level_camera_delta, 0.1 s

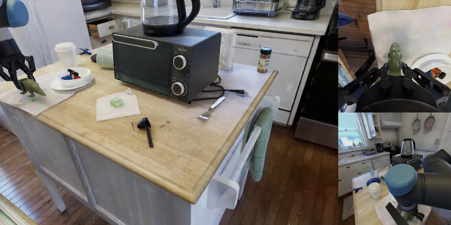R -551 349 762, 22 97 -13, 49 0 87, 39. Camera 411, -2 55 84, 100 4 0

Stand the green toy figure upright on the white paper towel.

R495502501500501500461
